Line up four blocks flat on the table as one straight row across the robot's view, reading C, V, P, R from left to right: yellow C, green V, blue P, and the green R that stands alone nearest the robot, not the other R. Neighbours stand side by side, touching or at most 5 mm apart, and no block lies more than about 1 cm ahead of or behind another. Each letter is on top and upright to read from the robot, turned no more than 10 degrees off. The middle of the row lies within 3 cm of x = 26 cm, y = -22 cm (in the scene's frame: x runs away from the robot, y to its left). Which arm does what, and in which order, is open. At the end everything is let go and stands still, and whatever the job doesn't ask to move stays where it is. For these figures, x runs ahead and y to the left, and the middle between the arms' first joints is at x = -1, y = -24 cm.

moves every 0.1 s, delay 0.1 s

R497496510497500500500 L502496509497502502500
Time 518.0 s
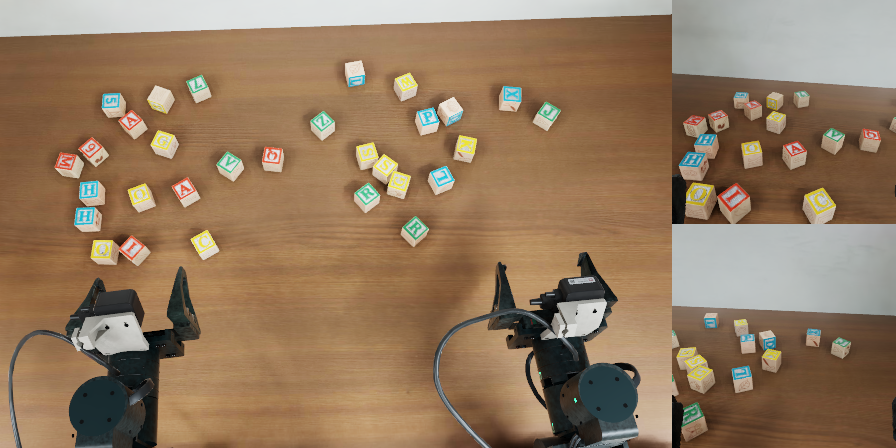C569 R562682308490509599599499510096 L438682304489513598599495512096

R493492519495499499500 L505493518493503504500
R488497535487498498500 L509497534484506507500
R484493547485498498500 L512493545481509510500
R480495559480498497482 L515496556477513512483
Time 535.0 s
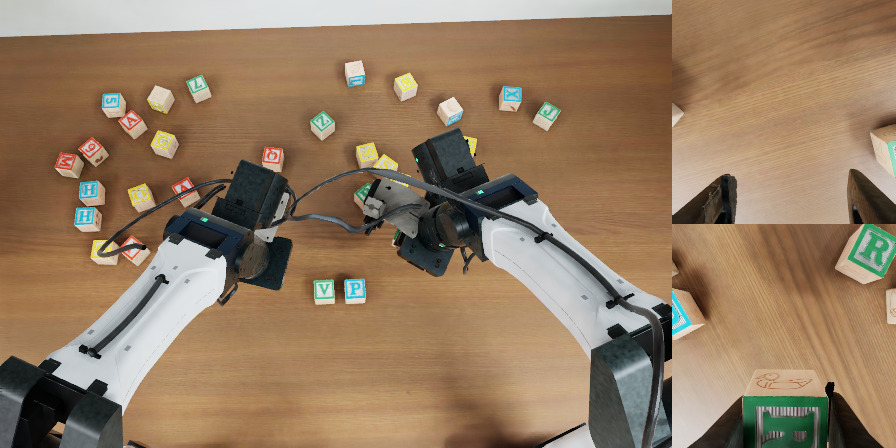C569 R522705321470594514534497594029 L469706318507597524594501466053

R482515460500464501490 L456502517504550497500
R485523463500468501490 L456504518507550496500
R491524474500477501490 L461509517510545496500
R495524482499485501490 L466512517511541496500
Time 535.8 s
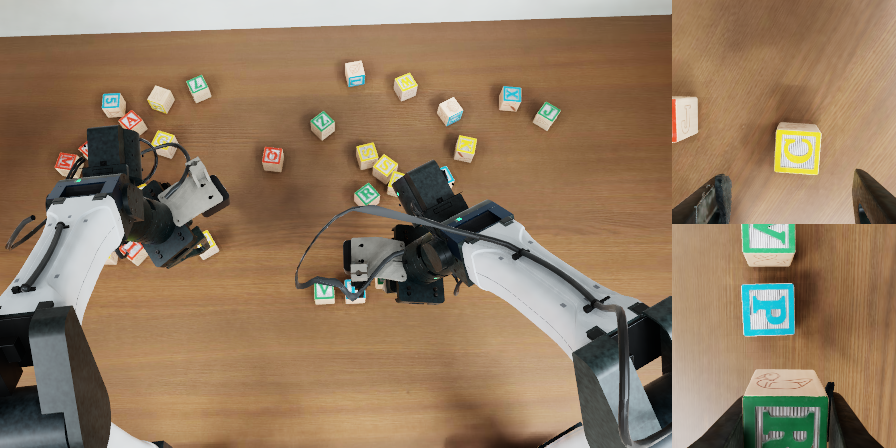C569 R517712312465594504497495600029 L446711329524594524557507418055

R499508490497498500490 L502509495500505497500
R499508490497498499490 L501509494499503497500
R499507491497498499490 L501509494498502497500
R499505494 L501509494498501497500
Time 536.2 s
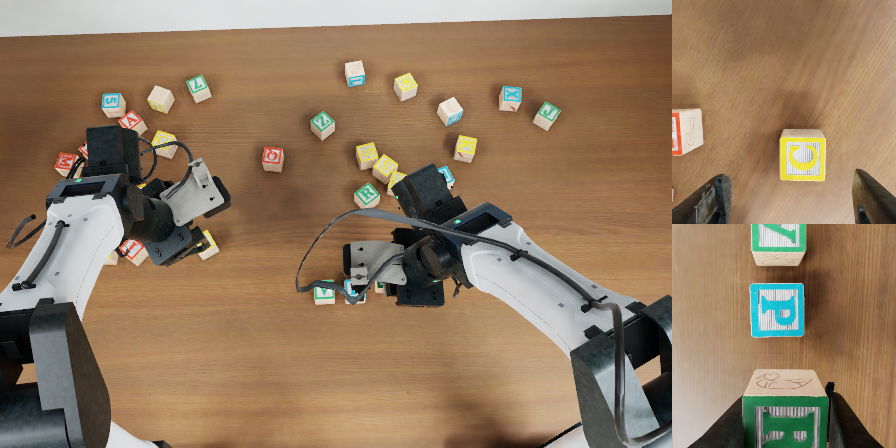C569 R517714310465594502496496600029 L446711329526593525554507416055

R500502497 L501508494498501498500
R501501498 L501506495
L501503498
hold
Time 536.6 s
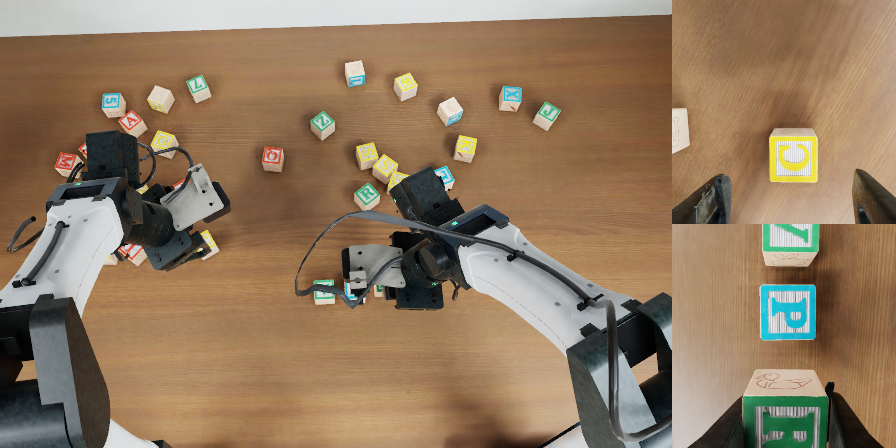C569 R517714309465594501495497600029 L446713327528593523553505415055

hold
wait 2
R499505501 L502506500499499500500
R498509502499500499490 L504512501497498500500
R496517502498500499490 L506520501495499500500
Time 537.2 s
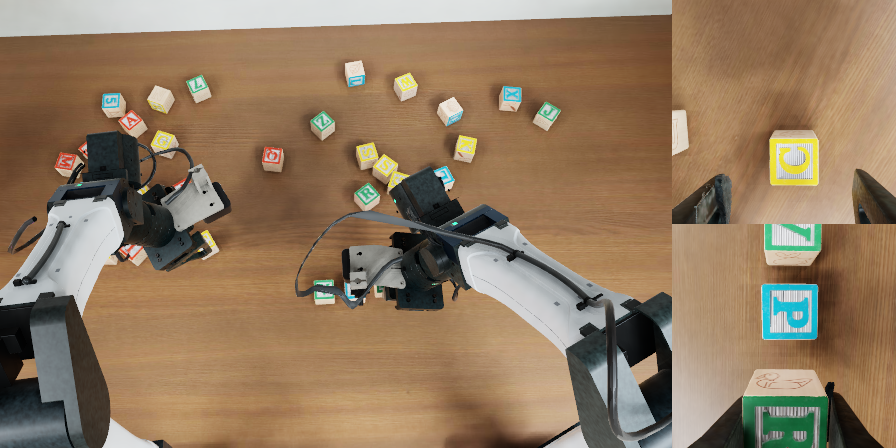C569 R517716309466594500495498600029 L446714328528593523553505416055

R494521504498500499490 L506524502495498500500
R493521503498500499490 L506522503495498500500
R493520501498500498490 L507519502495499500500
R493513502 L504514502497500500491
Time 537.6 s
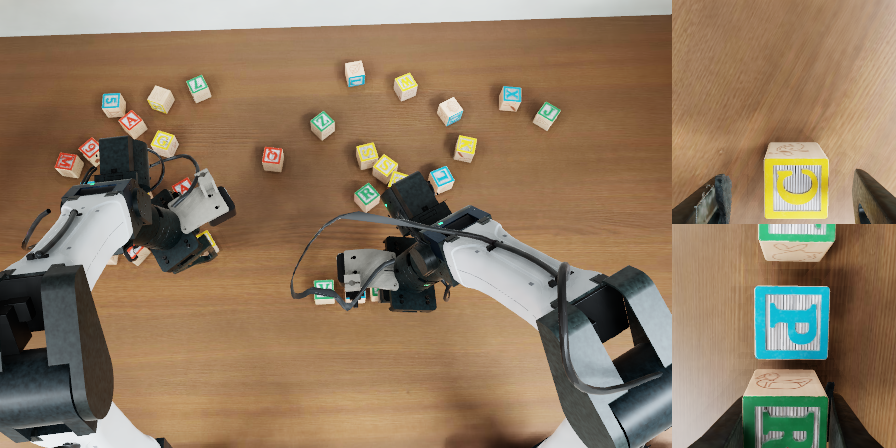C569 R515723309468595496493502600029 L447722328529594517554499416055

R494508503 L501508503499500501491
R492503504 L500502504500500501495
R489501504 L500500503
R487500505 L500499504
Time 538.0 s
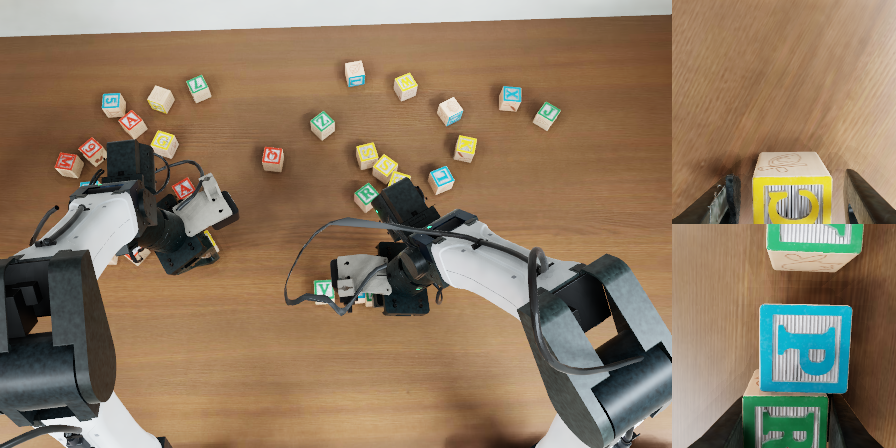C569 R513725308468595495492502600029 L448725328529595515554497416046

R486499506 L501498504
R488500507500503500490 L501498504
R490500507501503499490 L501497504
R493500508501503499490 L500498504
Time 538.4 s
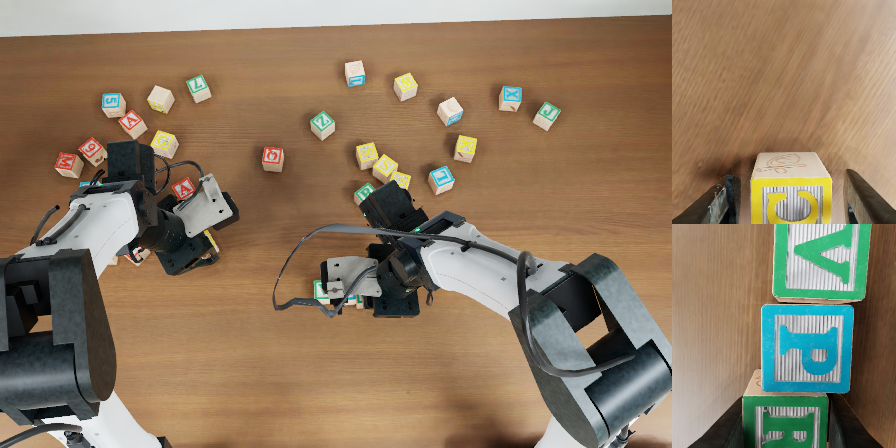C569 R510725308468594495492503600029 L448725328529595515554497416046

R495500507501503499490 L500498504
R497500507501503499490 L500497504
R498500507 L500497504
R498500507 L500498503
